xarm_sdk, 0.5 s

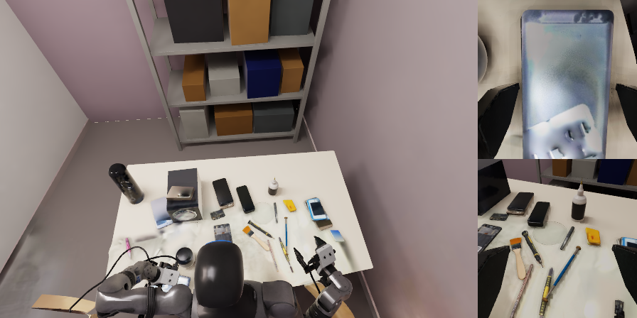R 169 -268 200, 88 40 -27, 41 -91 -3, 82. L 111 230 29, -12 -35 -93, -97 26 3, 77. Camera -107 -44 1135, 57 -1 -82, -6 -100 -3
right.set_servo_cartesian([168.9, -267.8, 200.4, -172.9, -74.5, 17.2])
right.set_gripper_position(850)
left.set_servo_cartesian([110.6, 230.4, 28.7, 178.4, -21.9, -104.4])
left.set_gripper_position(805)

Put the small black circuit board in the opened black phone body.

right.set_servo_cartesian([168.9, -267.9, 200.5, -173.1, -74.5, 17.3])
left.set_servo_cartesian([111.9, 236.6, 59.9, 178.7, -21.9, -105.3])
left.set_gripper_position(814)
